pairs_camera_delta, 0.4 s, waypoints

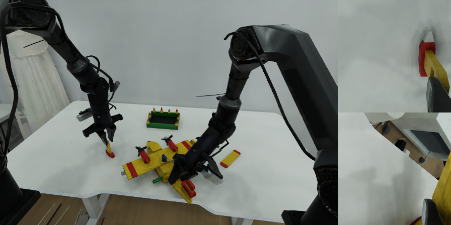R 21 213 547, -62 78 8, -62 -42 -66, 30. L -231 103 663, 0 85 52, 67 -39 63, 18. Camera 511, 0 -85 -52

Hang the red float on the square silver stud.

R: position x=+0 y=+0 z=+0 rotation rx=+0.1 ry=-0.1 rz=+0.0 grip=-30 | L: position x=-3 y=+6 z=+0 rotation rx=-0.3 ry=-0.3 rz=-0.1 grip=+1
